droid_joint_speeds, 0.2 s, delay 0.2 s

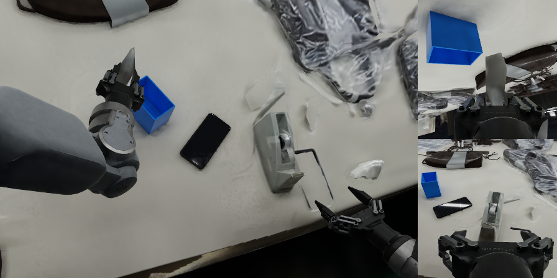R joints -120 72 72 134 19 -31 -37, 303 -354 176, 79 19 -58, 26 -97 3, 102. L joints -37 -62 122 -110 77 30 51, 605 106 192, 88 -21 -44, 33 92 21, 33. Camera 154 201 865, 37 -34 -87, -14 -94 31

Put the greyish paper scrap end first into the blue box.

[0.00, 0.00, 0.00, 0.00, 0.00, 0.00, 0.00, 0.00, 0.31, -0.13, -0.27, 0.16, 0.07, 0.30, 0.37, 0.96]
